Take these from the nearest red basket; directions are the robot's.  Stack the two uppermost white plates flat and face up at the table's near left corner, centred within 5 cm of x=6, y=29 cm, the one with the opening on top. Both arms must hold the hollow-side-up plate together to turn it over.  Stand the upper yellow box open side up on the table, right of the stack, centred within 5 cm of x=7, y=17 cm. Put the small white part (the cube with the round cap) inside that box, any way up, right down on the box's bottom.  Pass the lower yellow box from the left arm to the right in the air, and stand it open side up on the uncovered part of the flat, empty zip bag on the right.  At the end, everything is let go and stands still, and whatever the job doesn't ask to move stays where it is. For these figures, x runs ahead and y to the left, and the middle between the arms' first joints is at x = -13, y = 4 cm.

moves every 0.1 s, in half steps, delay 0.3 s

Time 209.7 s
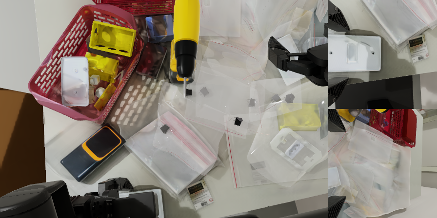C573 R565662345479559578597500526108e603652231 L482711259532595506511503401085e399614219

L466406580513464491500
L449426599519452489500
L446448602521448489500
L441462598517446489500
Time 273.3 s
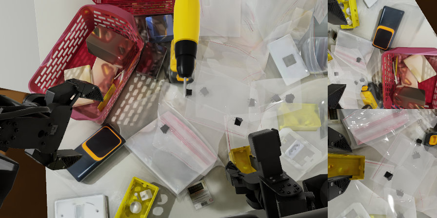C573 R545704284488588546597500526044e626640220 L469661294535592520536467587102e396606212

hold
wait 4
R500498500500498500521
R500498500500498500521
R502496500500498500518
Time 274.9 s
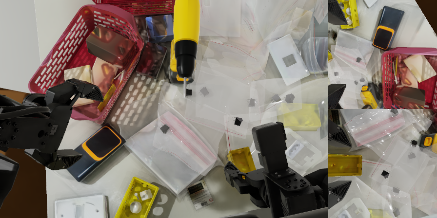C573 R545693284488589544597500526063e625640223 L469661294535592520536467587102e396606212

R496492502
R498492502
R498492502
R498494502
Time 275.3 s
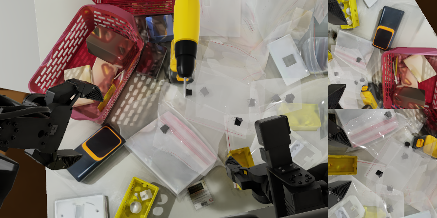C573 R545691286488589545597500526063e624641224 L469661294535592520536467587102e396606212

hold
hold
hold
hold
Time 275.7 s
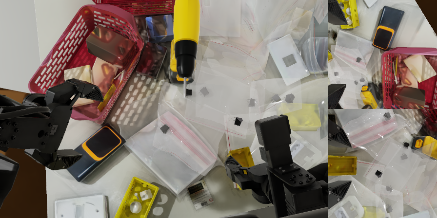C573 R544690286488588545596500526063e624641224 L469661294535592520536467587102e396606212

hold
hold
hold
hold
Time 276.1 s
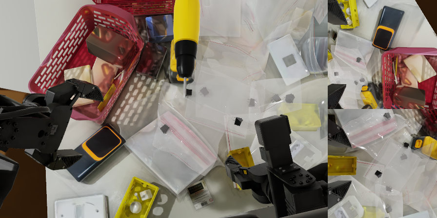C573 R544690286487588545596500526063e624641224 L469661294535592520536467587102e396606212

hold
hold
hold
hold
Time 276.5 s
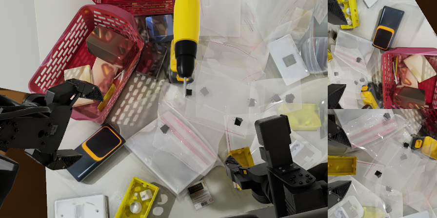C573 R544690286487588545596500526063e624641224 L469661294535592520536467587102e396606212

hold
hold
hold
hold
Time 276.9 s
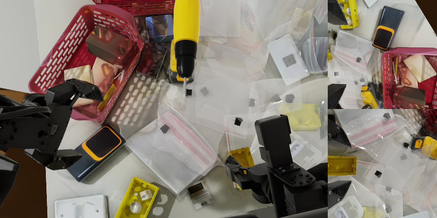C573 R544690286487588545596500526063e624641224 L469661294535592520536467587102e396606212

done
